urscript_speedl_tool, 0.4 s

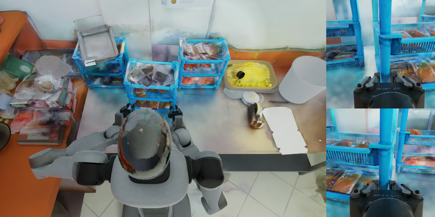R 70 1099 683, -10 35 93, 99 -1 11, 25. L -203 1103 698, 20 36 91, 98 1 -21, 25. Camera 1193, 0 86 51, 100 0 0

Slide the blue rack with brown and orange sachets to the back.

speedl(in_tool([0.053, 0.001, 0.140, -0.06, 0.02, 0.03]), a=5) # right
rq_move(255) # right
speedl(in_tool([0.042, -0.048, 0.118, 0.24, 0.01, -0.09]), a=5) # left
rq_move(255) # left
